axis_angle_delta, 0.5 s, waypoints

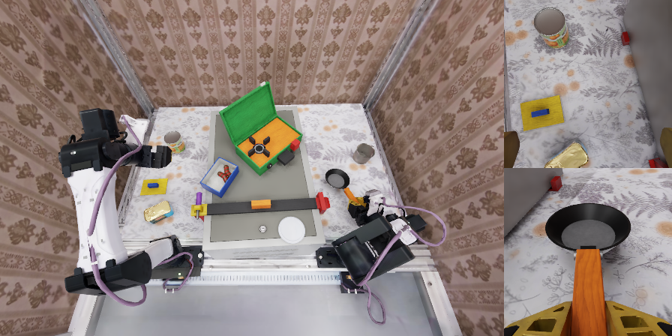R 188 -357 72, 85 33 -41, 33 -94 -6, 20. L 259 330 304, 57 -8 -82, -13 -99 1, 93. Camera -108 3 845, 50 3 -87, 0 -100 -3

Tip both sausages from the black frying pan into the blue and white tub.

right position: -0.2 -1.8 -3.0; rotation: -0.56 -0.82 0.09 6.5; gripper: 0.0
left position: -0.1 0.0 0.0; rotation: 0.53 -0.80 0.27 0.2
